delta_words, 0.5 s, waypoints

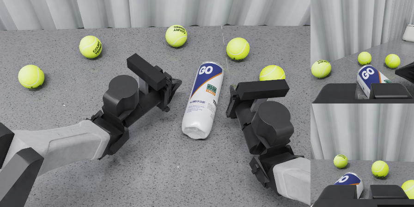R 197 581 429, -11 6 99, 99 2 11, 0. L 58 576 443, 72 4 70, 70 -3 -72, 0. Camera 653, 0 83 55, 100 0 0

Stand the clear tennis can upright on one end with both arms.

R left 1 down 54 away 18 tipaway 3 tipright 1 L right 11 down 60 away 13 tipaway 2
